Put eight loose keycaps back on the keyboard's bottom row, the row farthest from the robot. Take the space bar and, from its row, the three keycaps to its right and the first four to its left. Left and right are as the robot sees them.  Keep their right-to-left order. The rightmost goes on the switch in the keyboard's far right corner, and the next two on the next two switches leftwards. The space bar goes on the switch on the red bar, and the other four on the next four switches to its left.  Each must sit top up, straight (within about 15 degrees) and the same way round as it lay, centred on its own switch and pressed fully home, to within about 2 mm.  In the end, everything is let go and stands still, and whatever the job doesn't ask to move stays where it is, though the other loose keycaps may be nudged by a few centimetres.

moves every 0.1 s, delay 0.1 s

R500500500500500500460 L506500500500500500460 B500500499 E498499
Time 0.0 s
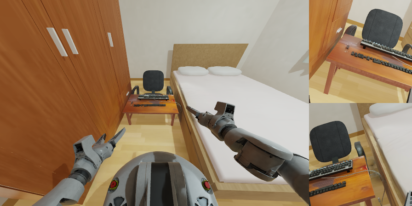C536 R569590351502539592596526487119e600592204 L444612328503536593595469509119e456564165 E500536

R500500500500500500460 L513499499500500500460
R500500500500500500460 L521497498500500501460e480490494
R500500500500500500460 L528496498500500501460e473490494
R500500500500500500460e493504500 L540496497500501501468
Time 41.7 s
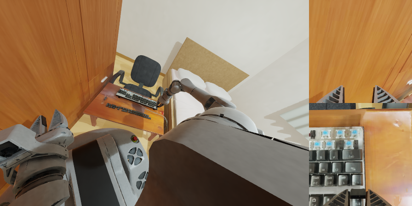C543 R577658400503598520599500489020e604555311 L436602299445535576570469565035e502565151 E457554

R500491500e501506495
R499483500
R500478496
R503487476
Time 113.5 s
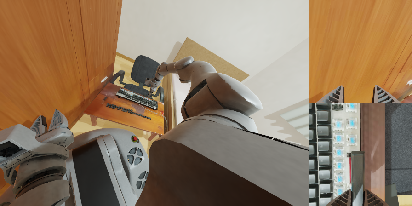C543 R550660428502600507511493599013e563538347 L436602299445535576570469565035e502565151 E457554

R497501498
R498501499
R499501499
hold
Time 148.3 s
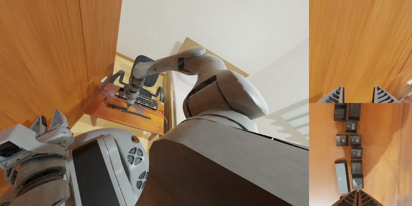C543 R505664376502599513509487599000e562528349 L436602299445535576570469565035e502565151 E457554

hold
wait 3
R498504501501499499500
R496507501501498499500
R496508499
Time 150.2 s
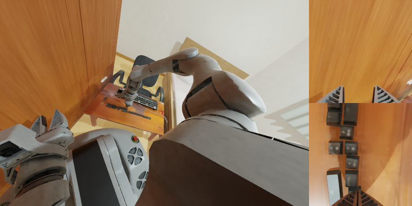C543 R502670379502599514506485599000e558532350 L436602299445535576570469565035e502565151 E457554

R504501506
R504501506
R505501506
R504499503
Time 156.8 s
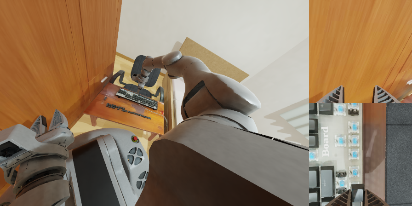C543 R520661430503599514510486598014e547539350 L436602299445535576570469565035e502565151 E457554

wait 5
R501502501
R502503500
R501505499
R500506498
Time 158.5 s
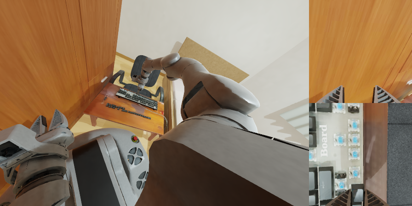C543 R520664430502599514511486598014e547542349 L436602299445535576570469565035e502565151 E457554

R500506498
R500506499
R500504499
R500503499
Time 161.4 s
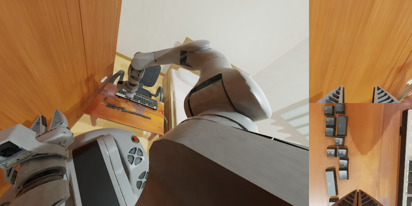C543 R500655379501599515506485599000e560524349 L436602299445535576570469565035e502565151 E457554

R498526492
R500520498
R500515499
R499508501
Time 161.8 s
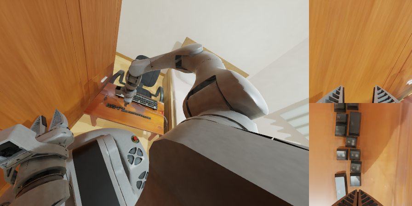C543 R499663376501599514506486599000e558528350 L436602299445535576570469565035e502565151 E457554

R499504501
R499501502
R499501502
R499501502
hold
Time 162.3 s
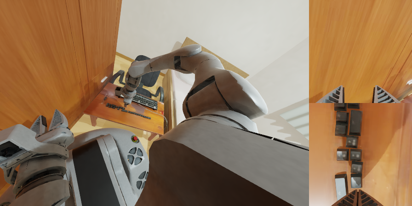C543 R499664376502599514506486599000e558529350 L436602299445535576570469565035e502565151 E457554

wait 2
R498503500
R496507500
R495508500
R496509499
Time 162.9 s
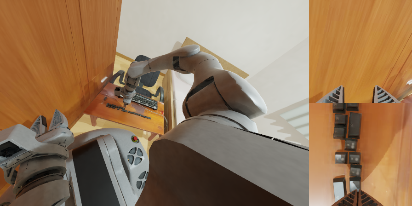C543 R498666377501599515505485599000e556530350 L436602299445535576570469565035e502565151 E457554

R497509499499499500500
R498507498
R500506498
R501507498
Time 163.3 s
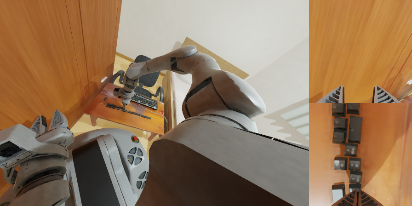C543 R496668377501599515505485599000e555531350 L436602299445535576570469565035e502565151 E457554

R501506498
R501506498
R501504500
R501503501
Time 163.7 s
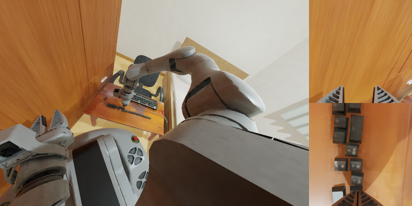C543 R496670377501599514505485599000e554532350 L436602299445535576570469565035e502565151 E457554

R502501504
R502501505
R503501507
R504501507
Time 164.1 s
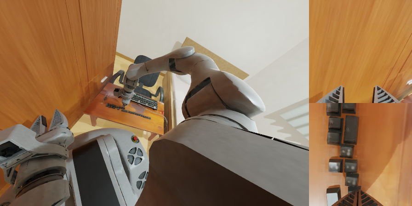C543 R496670380501599514505486599000e554532350 L436602299445535576570469565035e502565151 E457554

R505501506
R505501506
R504499504
R503497502
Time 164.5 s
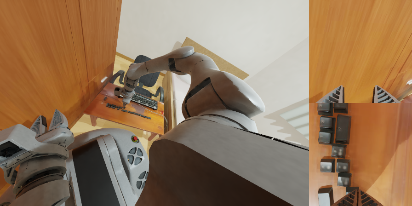C543 R497670382501599514505486599000e553532350 L436602299445535576570469565035e502565151 E457554

R503496499500500499525
R504496497500500499525
R504497497500500499516
R504499498
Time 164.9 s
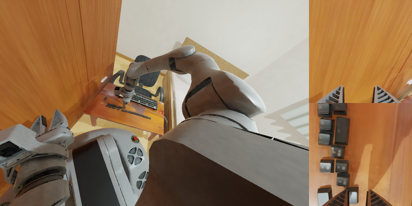C543 R496668382500599515504485599023e553532350 L436602299445535576570469565035e502565151 E457554

R505500499
R505500499
R505500499
R505500499
R503500499
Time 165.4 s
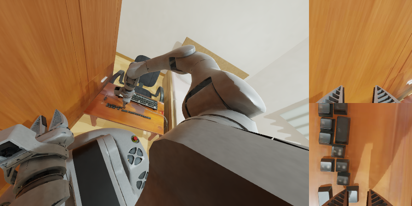C543 R497668382501599515504485599023e554531350 L436602299445535576570469565035e502565151 E457554

R502500499
hold
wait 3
R500501498
R500502495
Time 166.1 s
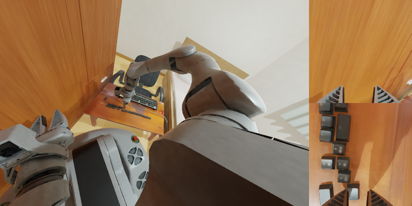C543 R497668381501599515504485599023e554531350 L436602299445535576570469565035e502565151 E457554

R500503495
R500503497
R500503498
R500503499
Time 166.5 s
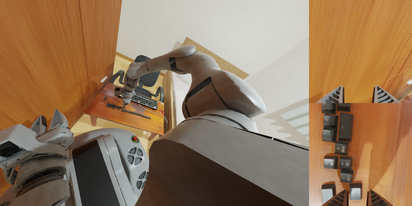C543 R497669380501599515504485599023e554531350 L436602299445535576570469565035e502565151 E457554

R499504499
R499505499
R498506499
R497505500
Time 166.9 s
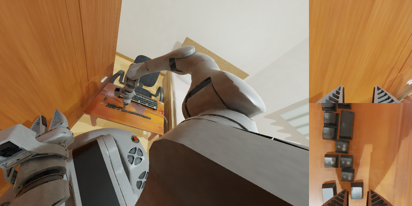C543 R498670380502599514505486599023e554532350 L436602299445535576570469565035e502565151 E457554

R497504500
R497503500
R497502500500499500495
R497502500500499500495
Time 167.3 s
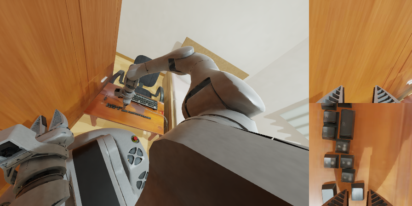C543 R498671380502599514504485599022e553533350 L436602299445535576570469565035e502565151 E457554

R498502500500499501494
R498502499499500501494
R499501498499500500495
R499500500500500500495
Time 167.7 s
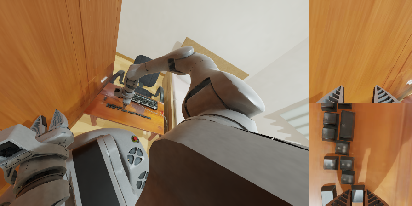C543 R497671380501599514504486599014e553533350 L436602299445535576570469565035e502565151 E457554

R499500499500500500495
R500500500500500500495
R500500500500500500507
hold
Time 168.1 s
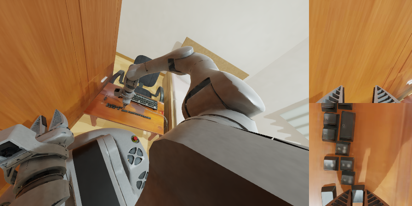C543 R497671380501599514504486599013e553533350 L436602299445535576570469565035e502565151 E457554

hold
hold
R500494501
R500487502
R500474506
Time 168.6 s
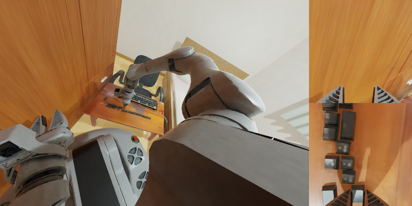C543 R497669380502599514504486599013e554531350 L436602299445535576570469565035e502565151 E457554

R500465508
R503458517501501500500
R505454524501502500500
R510463537
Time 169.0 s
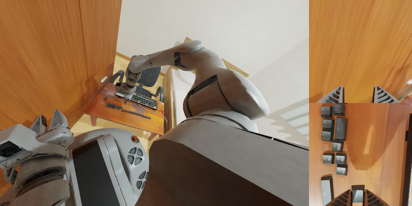C543 R498655385502599514505486599013e556525350 L436602299445535576570469565035e502565151 E457554

R513473547501502500500
R515485552502503500500
R514492553
R516499552501502500500
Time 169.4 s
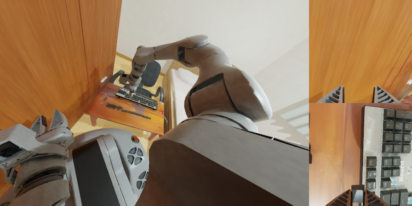C543 R504648403502599515508485599013e556522350 L436602299445535576570469565035e502565151 E457554

R516504550
R516508548501501500500
R516510545
R515514537500501500500
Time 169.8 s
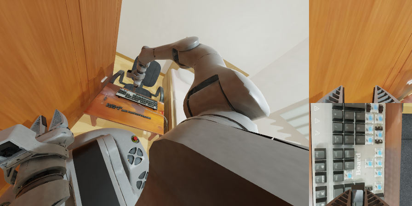C543 R510649423502599515510484598013e551527351 L436602299445535576570469565035e502565151 E457554

R513518530
R506522518500500499500
R501524508
R499520502
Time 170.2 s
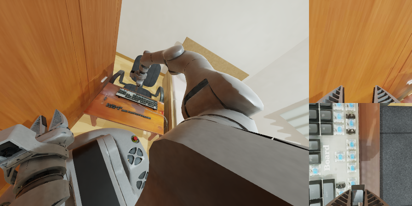C543 R514657432503599516511484598013e545536351 L436602299445535576570469565035e502565151 E457554

R499515500
R497508499
R497503499
R496500500
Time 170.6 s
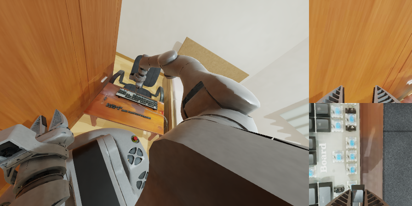C543 R514661432503599515511484598013e543541350 L436602299445535576570469565035e502565151 E457554

R496499500
R496499499
R497499499
R498499501
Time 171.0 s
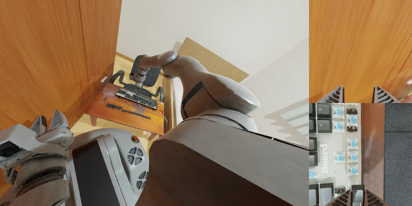C543 R514661431503599515511485598013e543541350 L436602299445535576570469565035e502565151 E457554

R499498502
hold
hold
hold
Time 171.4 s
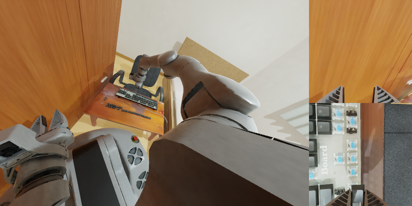C543 R513661431503599515511484598013e543541350 L436602299445535576570469565035e502565151 E457554

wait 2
R501502499
R501504498
R501505499
R501505500
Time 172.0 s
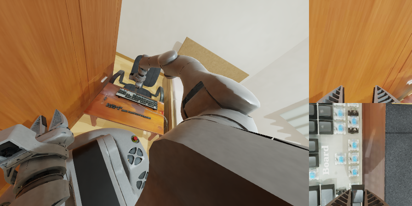C543 R513661431503599515511485598013e543541350 L436602299445535576570469565035e502565151 E457554

R501506500
R500506500
R500506499
R500506499
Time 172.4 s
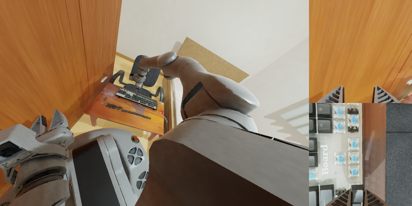C543 R514663431503599515511485598013e543542349 L436602299445535576570469565035e502565151 E457554

R500505499
R500505499
R500506499
R500506500
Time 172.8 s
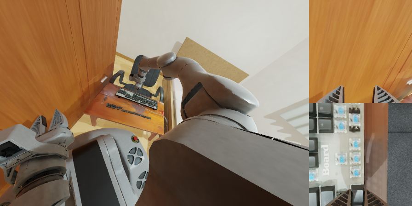C543 R514664431503599515511484598013e542543349 L436602299445535576570469565035e502565151 E457554

R500506499
R500506499
R500504499
R500503499
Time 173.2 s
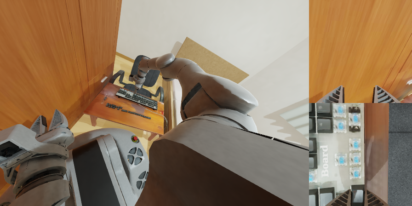C543 R513665431503599515511485598013e542544349 L436602299445535576570469565035e502565151 E457554

R500503499
R500503499
R500503499
R500503499
R500503499
R500503499
R500504499
R500504499
R500504499
R501505499
R501505499
R500504499
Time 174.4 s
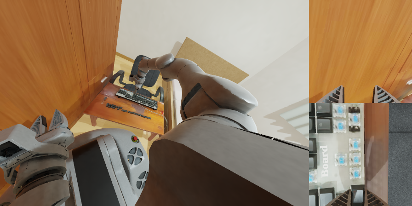C543 R513665431502599515511485598013e542545349 L436602299445535576570469565035e502565151 E457554

R500504499
R500500500
hold
hold
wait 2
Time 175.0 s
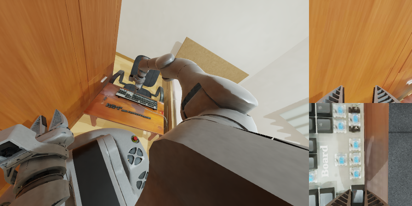C543 R513665431502599515511485598013e542544349 L436602299445535576570469565035e502565151 E457554

R500501500500500500514
R500500500500500500506
R501494500
R501488501
R504476503499501499500
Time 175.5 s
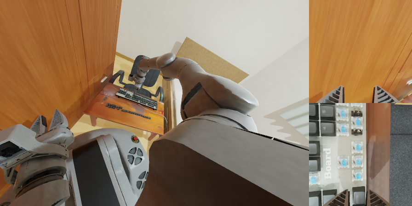C543 R512663430502599515511485598019e542542350 L436602299445535576570469565035e502565151 E457555

R505468503498501498500
R509459498497500498505
R513454494495500498505
R519453488494500498500
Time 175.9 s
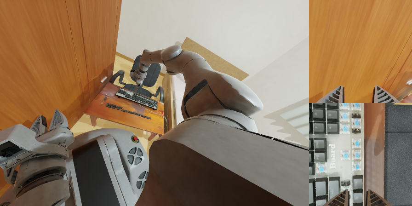C543 R515649428504600509510491599023e546532351 L436602299445535576570469565035e502565151 E457555

R523456484495500497500
R526460479495501498500
R526461478494501498500
R528462477494501498500
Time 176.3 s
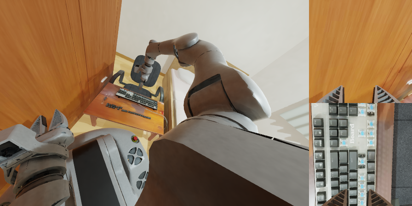C543 R524633419507600500510499599023e554519351 L436602299445535576570469565035e502565151 E457555

R528463476495500498500
R527466477495500498500
R524467478495501498500
R522471481496501498500
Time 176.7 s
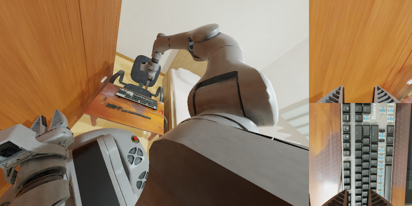C543 R535620409510599492510507599023e562509348 L436602299445535576570469565035e502565151 E457555

R520475483496501499500
R517480486
R514483489
R510487492
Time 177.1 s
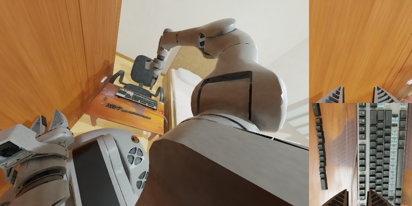C543 R541612403511599488511510599023e568503345 L436602299445535576570469565035e502565151 E457555

R508490495
R506496497e508503497
R504499499e505505499
R501501499
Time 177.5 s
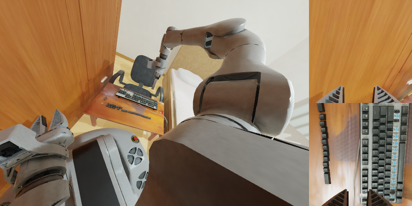C543 R543609402511599489511510599023e572502343 L436602299445535576570469565035e502565151 E457555

R503502499
R502501499
R502501500
hold
